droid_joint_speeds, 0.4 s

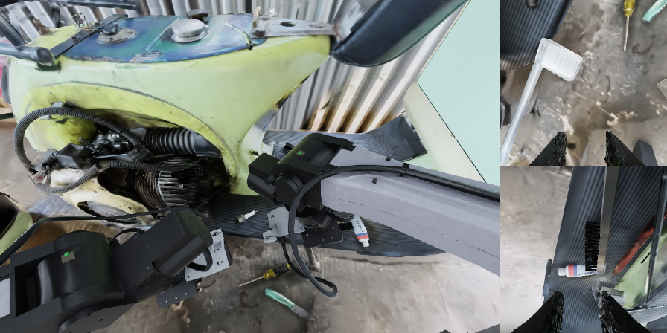R joints 48 105 87 -84 23 -47, 240 -136 127, 15 -41 -90, 98 15 9, 28. L joints -53 67 47 -53 -10 18, 167 136 107, 32 -14 -94, -90 -35 -25, 28. Camera 70 16 553, 61 1 -79, 1 -100 0

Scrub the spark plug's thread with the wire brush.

[0.00, -0.02, -0.02, 0.00, 0.00, 0.00, 0.70, 0.00, 0.00, 0.00, 0.00, 0.00, 0.00, 0.71]
